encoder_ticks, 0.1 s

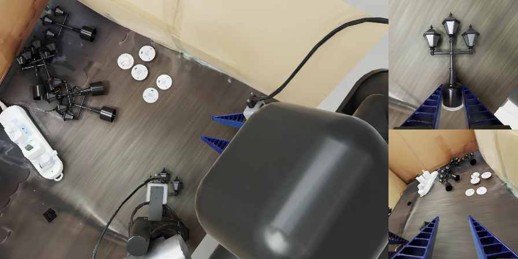R joints 53 -24 29 -134 58 3 -11, 218 -122 124, 89 27 -36, 12 -91 -39, 53. L joints 14 13 -28 -134 7 92 117, 190 96 19, 19 -25 -95, -82 -57 -2, 33. Camera 138 43 1121, 10 -14 -98, -80 -60 0
2648,1775,2383,522,2709,2078,1921,53,2202,2198,1725,529,2132,3094,3379,33

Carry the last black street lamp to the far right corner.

2648,1775,2383,522,2709,2078,1921,54,2202,2196,1724,526,2130,3095,3377,0
